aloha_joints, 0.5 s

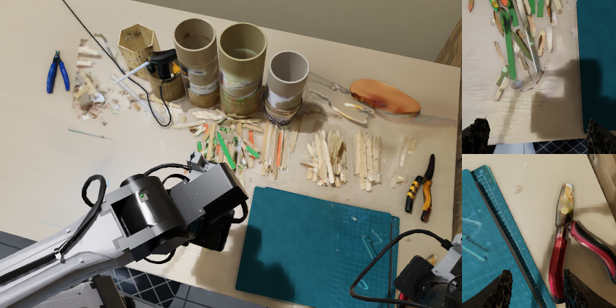R joints -17 65 39 -41 -2 4, 242 -295 76, 38 -7 -92, -34 -94 -7, 41. L joints -39 68 60 -67 -9 -40, 198 103 151, 30 -5 -95, 1 -100 5, 70. Camera 60 2 802, 38 13 -91, 33 -94 0
[-0.687, 1.183, 1.048, -1.169, -0.153, -0.691, 0.74, -0.290, 1.137, 0.687, -0.719, -0.043, 0.073, 0.43]

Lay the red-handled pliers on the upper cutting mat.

[-0.679, 1.190, 1.030, -1.121, -0.233, -0.655, 0.74, -0.289, 1.071, 0.590, -0.662, 0.055, 0.128, 0.43]
